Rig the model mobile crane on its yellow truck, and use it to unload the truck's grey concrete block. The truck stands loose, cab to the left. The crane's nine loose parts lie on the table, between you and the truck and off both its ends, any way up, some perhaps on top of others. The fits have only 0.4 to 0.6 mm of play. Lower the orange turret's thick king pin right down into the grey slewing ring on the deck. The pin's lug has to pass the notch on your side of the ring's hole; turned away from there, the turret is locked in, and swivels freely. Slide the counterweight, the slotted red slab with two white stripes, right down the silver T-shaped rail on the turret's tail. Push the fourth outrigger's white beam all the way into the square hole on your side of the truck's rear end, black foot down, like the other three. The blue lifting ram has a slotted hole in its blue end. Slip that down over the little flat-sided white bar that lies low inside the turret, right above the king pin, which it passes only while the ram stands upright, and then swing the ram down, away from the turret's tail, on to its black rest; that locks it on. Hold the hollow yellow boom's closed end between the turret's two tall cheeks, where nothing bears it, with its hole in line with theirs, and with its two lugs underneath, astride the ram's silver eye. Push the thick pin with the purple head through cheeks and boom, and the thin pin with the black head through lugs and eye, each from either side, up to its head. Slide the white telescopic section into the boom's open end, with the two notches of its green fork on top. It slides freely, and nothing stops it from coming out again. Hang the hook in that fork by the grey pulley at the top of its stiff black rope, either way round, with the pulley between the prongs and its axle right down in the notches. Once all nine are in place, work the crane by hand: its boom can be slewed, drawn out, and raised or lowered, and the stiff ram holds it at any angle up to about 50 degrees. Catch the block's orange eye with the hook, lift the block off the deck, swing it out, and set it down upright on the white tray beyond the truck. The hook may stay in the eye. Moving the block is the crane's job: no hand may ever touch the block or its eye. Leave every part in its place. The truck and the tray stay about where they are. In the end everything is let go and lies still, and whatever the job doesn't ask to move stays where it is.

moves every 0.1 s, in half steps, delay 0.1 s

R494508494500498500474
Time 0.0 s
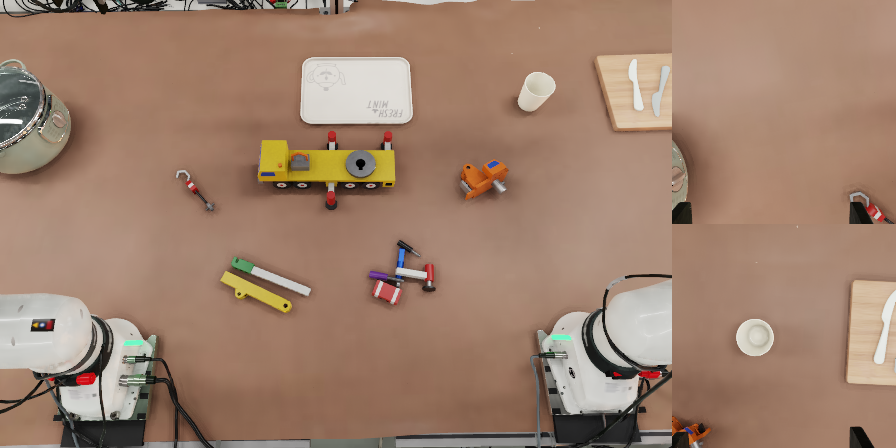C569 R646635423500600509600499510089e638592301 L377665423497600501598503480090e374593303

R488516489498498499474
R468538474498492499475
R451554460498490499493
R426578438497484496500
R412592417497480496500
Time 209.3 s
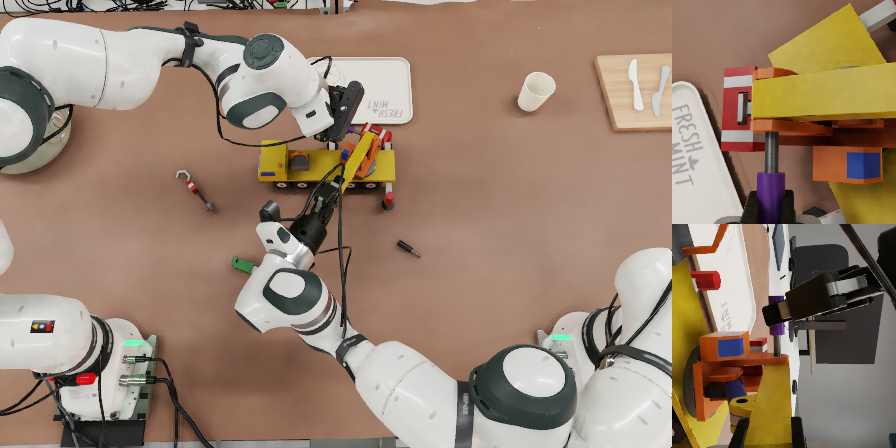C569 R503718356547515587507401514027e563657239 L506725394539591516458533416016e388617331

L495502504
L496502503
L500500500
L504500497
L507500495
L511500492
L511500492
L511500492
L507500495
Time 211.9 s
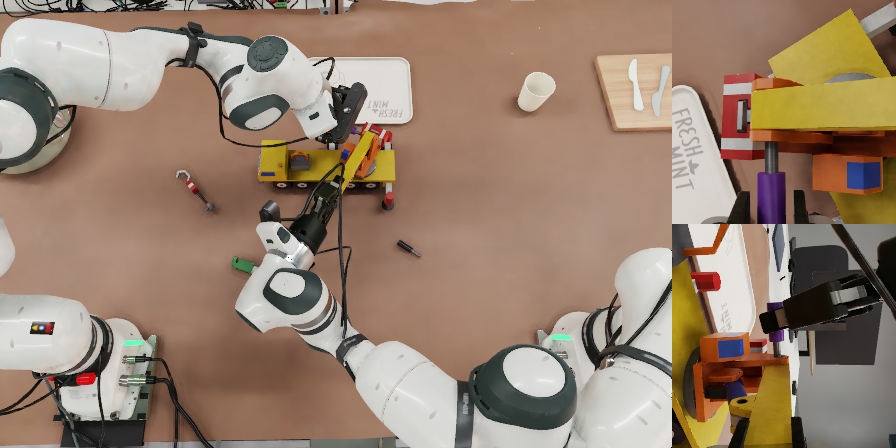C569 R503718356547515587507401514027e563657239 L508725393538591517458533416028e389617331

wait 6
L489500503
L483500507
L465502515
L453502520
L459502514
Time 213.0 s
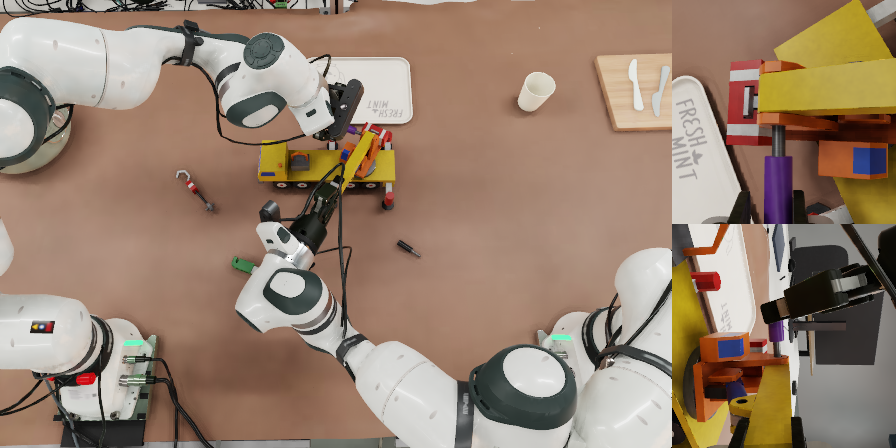C569 R503718356547515587507401514027e563657239 L504725396538591517460533415028e388616331

L464502508
L472502501
L484500496
L493500492
L498500490
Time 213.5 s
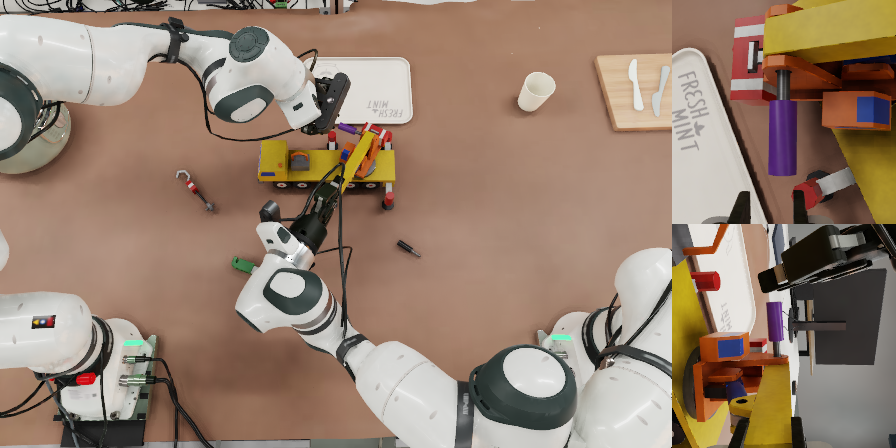C569 R503718356547515587507401513027e563657239 L499725399538591517460533415028e384616331

L499500488
L499500488501506498472
L498500490501506498472
L499498493501504498473
L500498496499502497489
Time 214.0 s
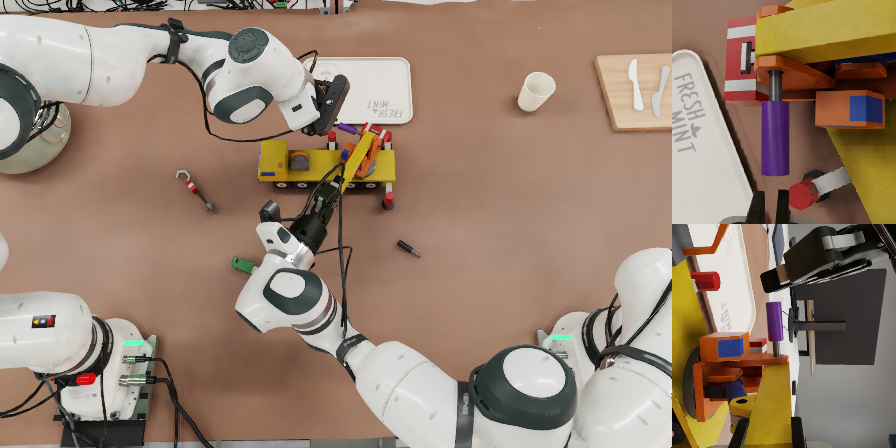C569 R503718356547515587507401513027e563657239 L499725398538591517458533416000e384616331

hold
hold
hold
hold
hold
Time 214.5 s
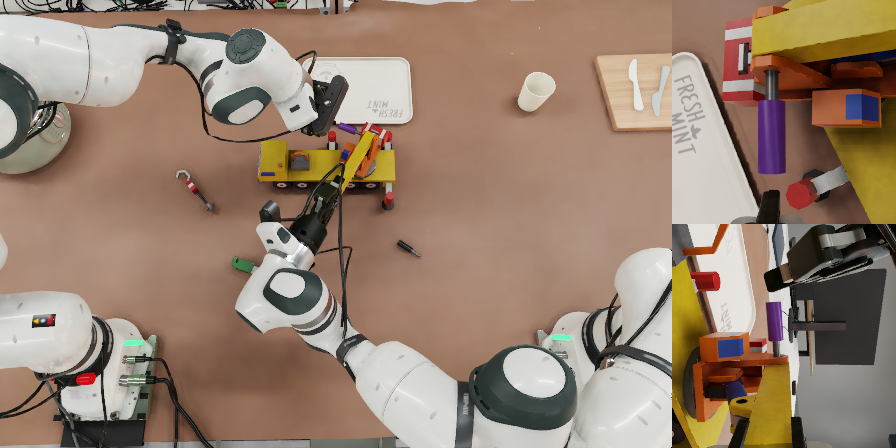C569 R503718356547515587507401513027e563657239 L498725397539591517458534416000e383616331

hold
hold
L505500498
L511500497
L518500491
L523502490
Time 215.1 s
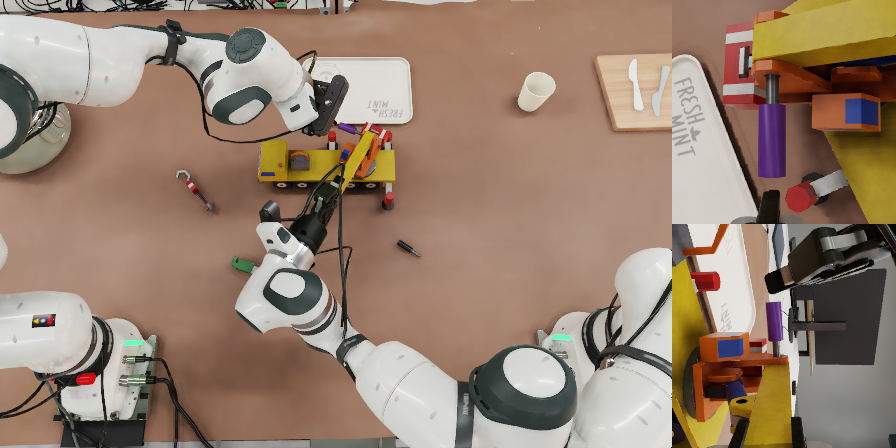C569 R503718356547515587507401513027e563657239 L499725397539591516458533416000e383616331

L523502490
L524502493
L522502496
L525502495
L523502499
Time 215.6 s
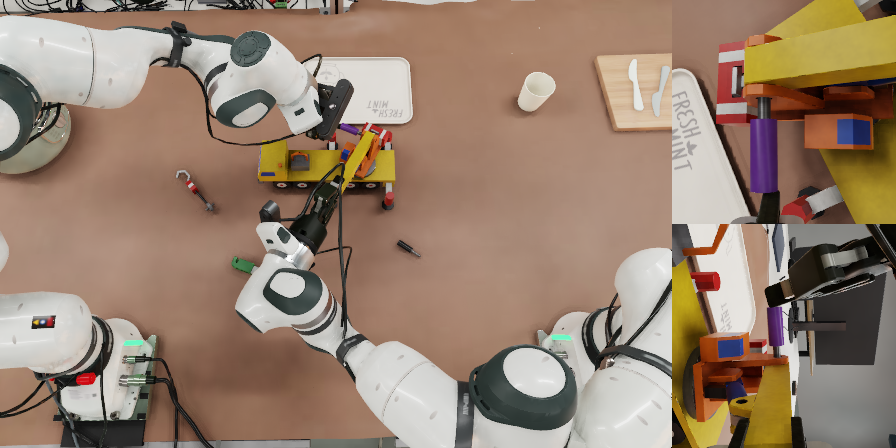C569 R503718356547515587507401513027e563657239 L502725394539591516456533417000e385616331

L521502502
L520502506502494501500
L515502510502492501500
L512502511502492501500
L509502514502492501500
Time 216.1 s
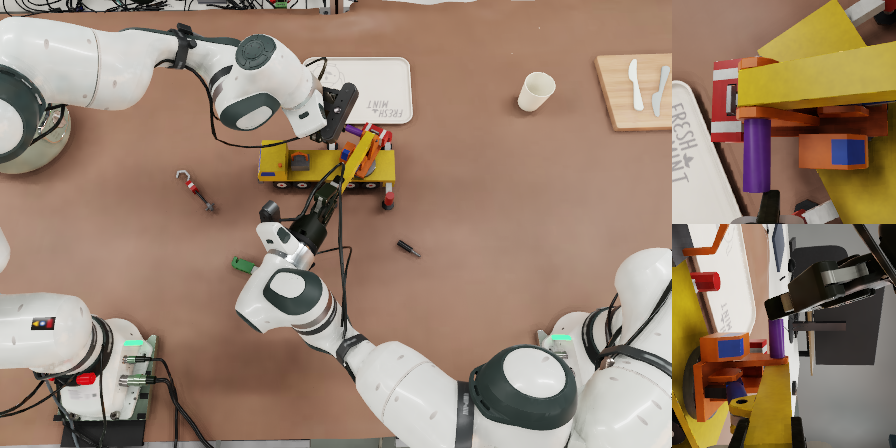C569 R503718356547515587507401513027e563657239 L504725392539591515456533417000e386616330

L509502514502494501500
L509500514502494501500
L509500514502494501500
L508500511
L507502508
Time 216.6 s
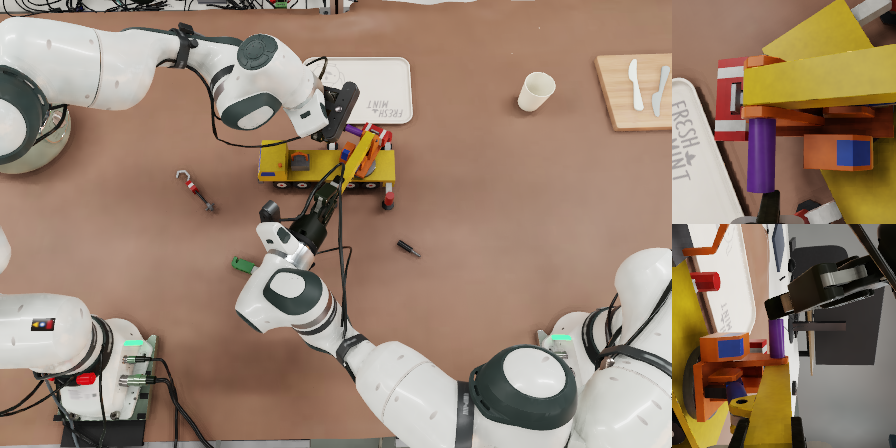C569 R503718356547515587507401513027e563657239 L504725394539591516458533416000e387616330

L504502505
hold
hold
hold
hold
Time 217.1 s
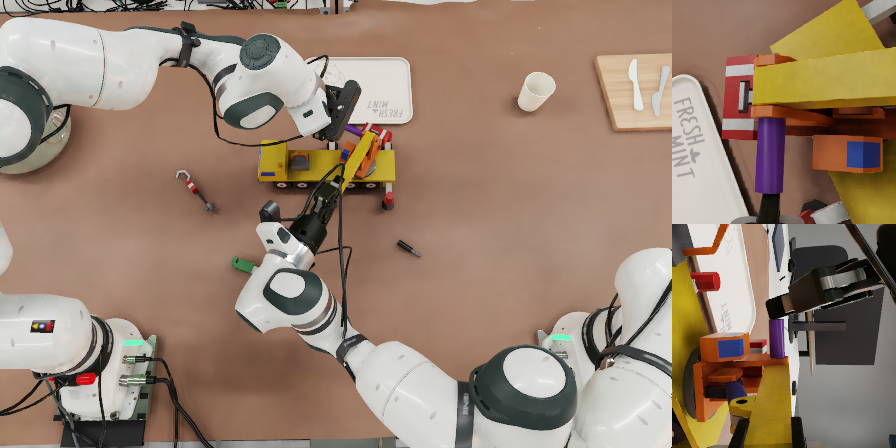C569 R503718356547515587507401513027e563657239 L505725394539591517458534416000e388616330

hold
hold
L492502502499500502500
L482502509498498504500
L472474515
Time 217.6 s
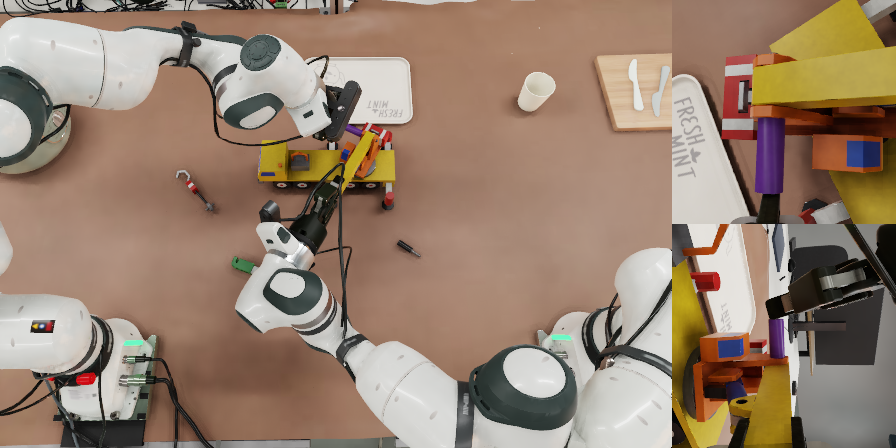C569 R503718356547515587507401513027e563657239 L505725394538591517458534416000e387615330

L465446520
L472412501498500508535
L479390480495502513535
L510402430491506520534
L538420389490510524521
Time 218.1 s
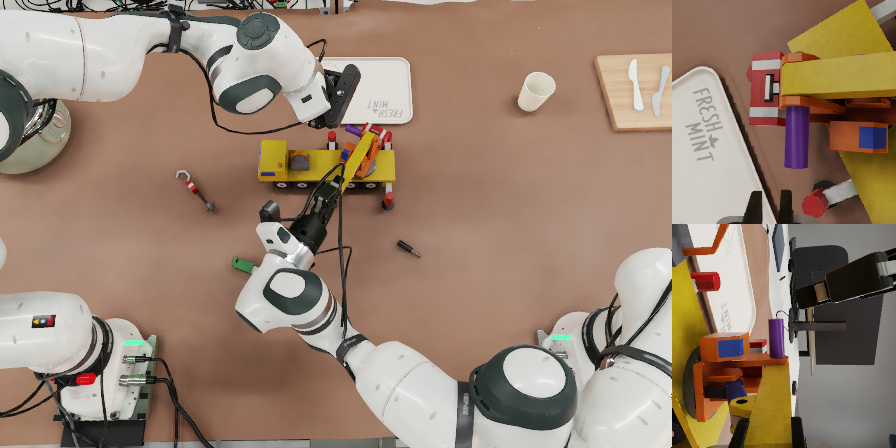C569 R503718356547515587507401513027e563657239 L503712395533593517458531415027e387612327

L559454359490512524508
L571480350488510523500
L572504350487506520500
L573518358486504518500
L570538367486504518500
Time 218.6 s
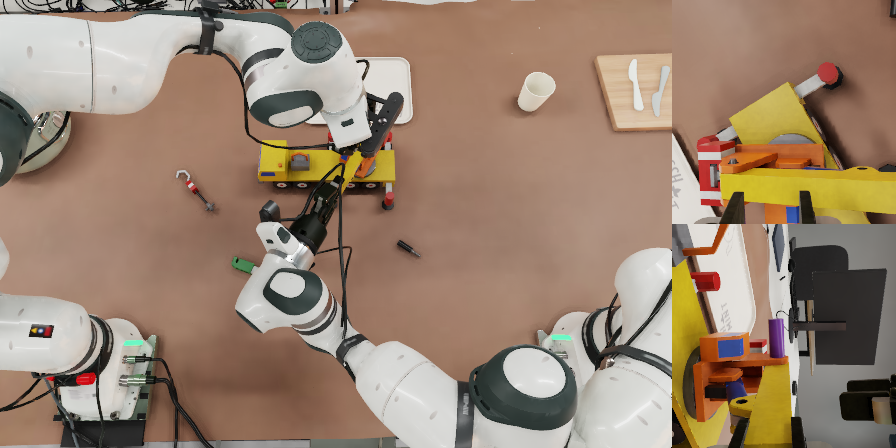C569 R503718356547515587507401513027e563657239 L518706366520597512449521417036e397608320

L569554374486504518500
L572576382486506518500
L572596389484506517500
L568620405484506517500
L562636417484506517500e602594513
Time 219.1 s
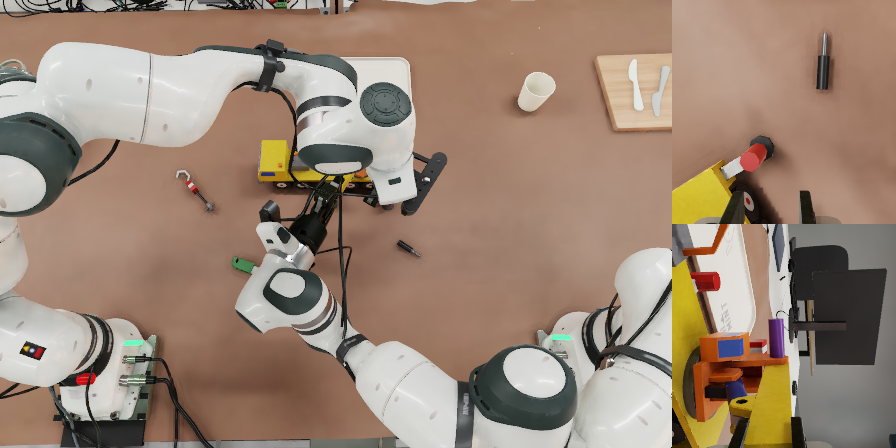C569 R503718356547515587507401513027e563657239 L530716341508599507445510417036e411614317

L549636442485506515500e588594513
L538628462489504512500
L525596479491504509500
L515568492494502508500
L508538502495502504500
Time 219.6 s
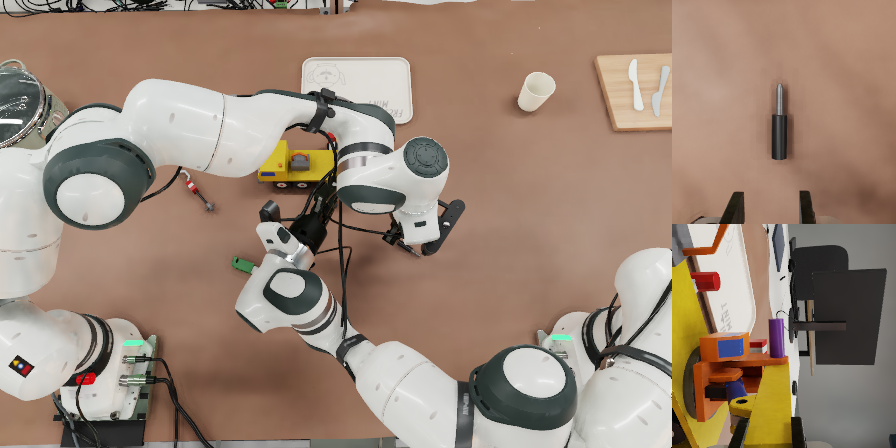C569 R503718356547515587507401514027e563657239 L537738331500600502442502418036e424625317

L505518507
L501510507
L499508506
L496510503
L497510501
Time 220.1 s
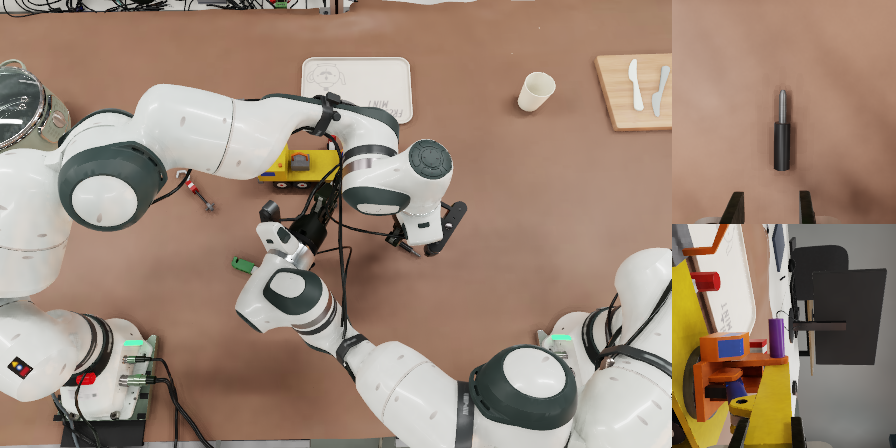C569 R503718356547515587507401514027e563657239 L538739332500600501443501418036e426628318

L497510501
L500510500
L502506501
hold
hold
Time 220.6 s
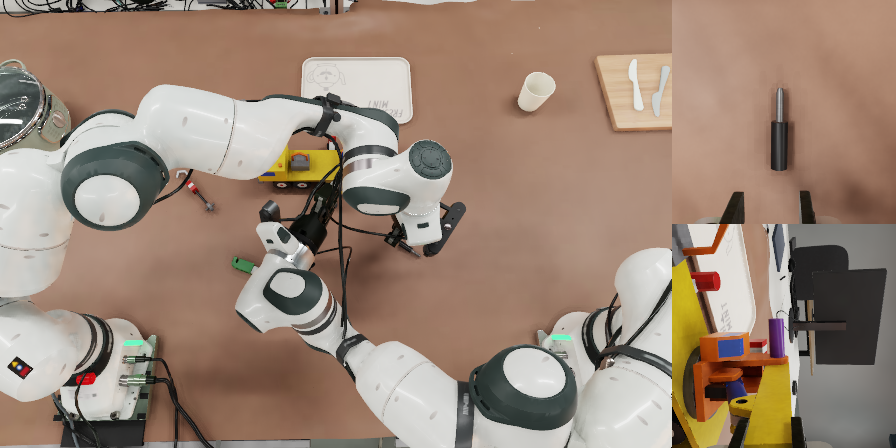C569 R503718356547515587507401514027e563657239 L538740332499600501442500418036e426629318

hold
hold
hold
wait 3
L503506495501500503500
L505512491503500504500
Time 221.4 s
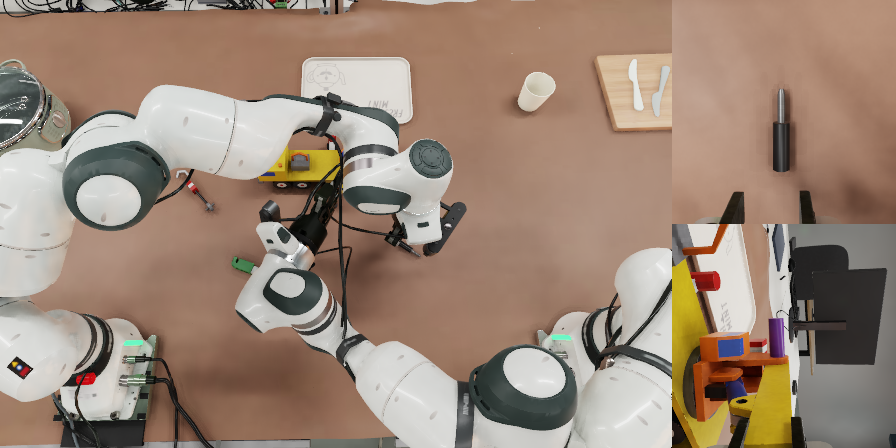C569 R503718356547515587507401514027e563657239 L538740332499600501441500419036e428630317

L516532483507500508500
L526550477510498512500
L525564482510496512500
L523568490507494508500
L515562501505494503500
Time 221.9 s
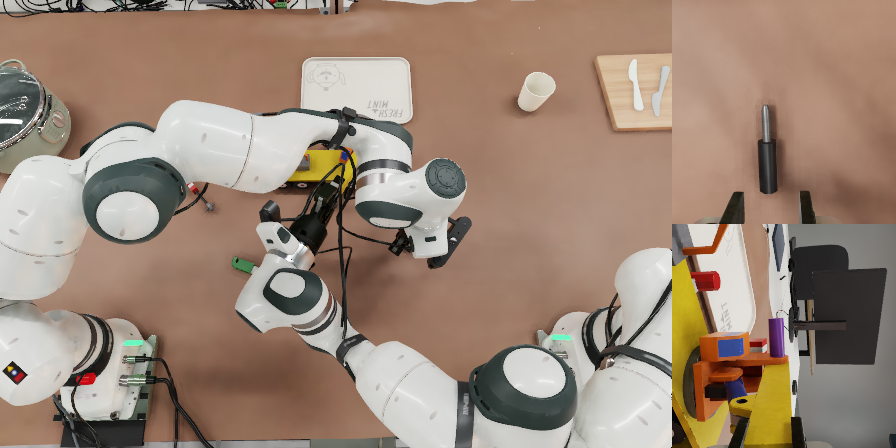C569 R503718356547515587507401513027e563657239 L540747327492600504439499421036e432634315

L508554511503492499500
L503538515501492498500
L504526514502492496500
L507514508502494496500
L508508506503494495500
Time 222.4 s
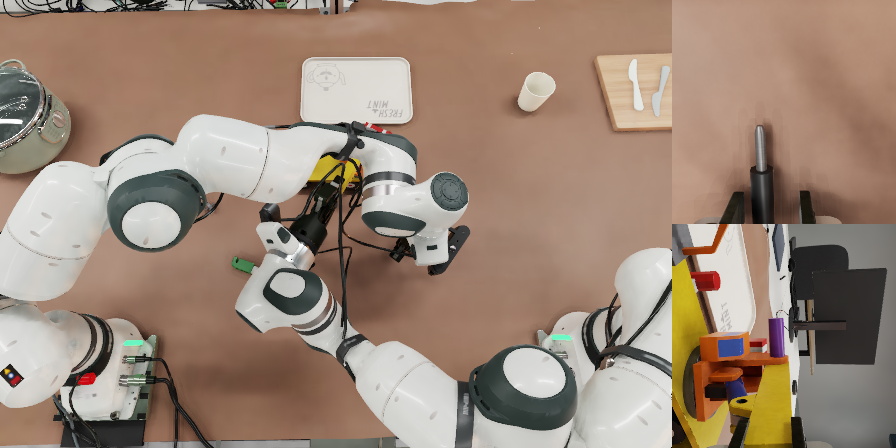C569 R503718356547515587507401513027e563657239 L540754328490599504440498420036e436640314

L509504505503494495500
L509504505503494495500
L509504505502494496500
L507504504502494496500
L507504504
L504504502
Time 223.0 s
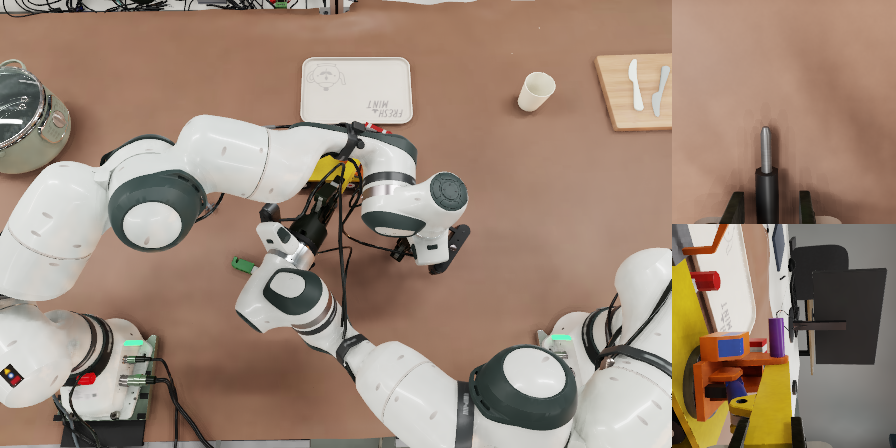C569 R503718356547515587507401513027e563657239 L540754329491600505441499419036e436640314

L502504501
hold
hold
hold
L500502500500502500465
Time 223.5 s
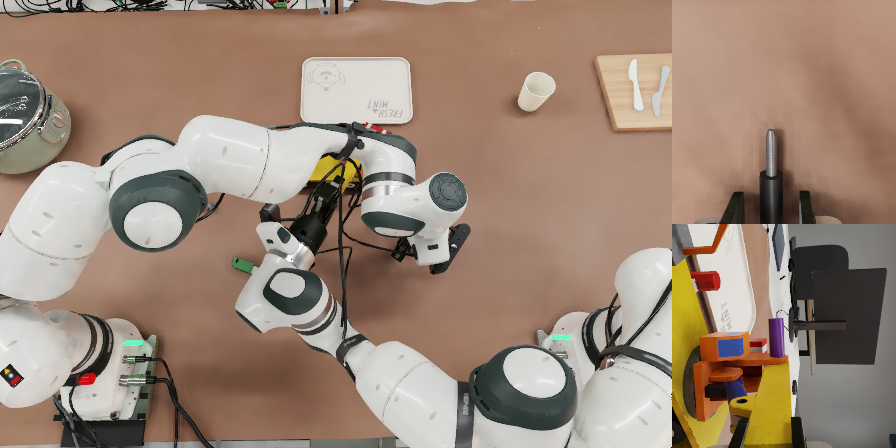C569 R503718356547515587507401514027e563657239 L541755329492600505442499418036e436640314

L500500500500502500465
L500502500500500500466
L497504496500500500482
L497502496500500500488
L497502496500500500488
